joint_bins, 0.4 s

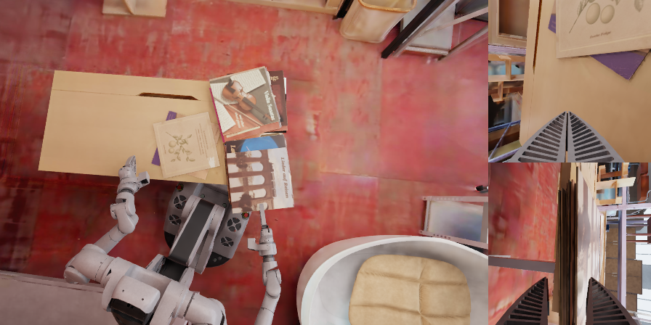R joints -124 -41 17 -103 -63 27 -20, 373 -296 48, 84 45 -32, 28 15 95, 57. L joints 109 26 9 -147 99 60 -65, 367 409 116, 62 44 -64, -52 -37 -77, 0. Camera 405 -189 1520, 11 5 -99, 37 -93 0

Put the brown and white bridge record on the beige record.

169 140 94 190 92 133 32 19 128 128 128 128 128 128 128 0
